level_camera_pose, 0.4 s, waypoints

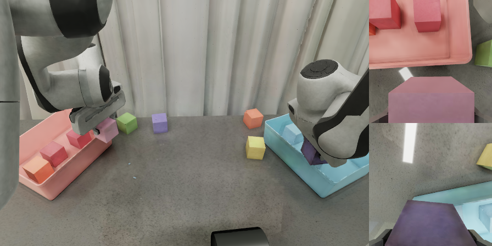R 377 513 488, 34 94 9, -23 -1 97, 56. L -274 549 622, -1 100 0, 52 1 85, 52. Camera 717, 0 65 76, 100 0 0
R594628372534594509477499597056 L432637405499600500552501585052

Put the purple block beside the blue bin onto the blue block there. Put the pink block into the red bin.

R607629389534594507480500598051 L405634403499600499550501587047
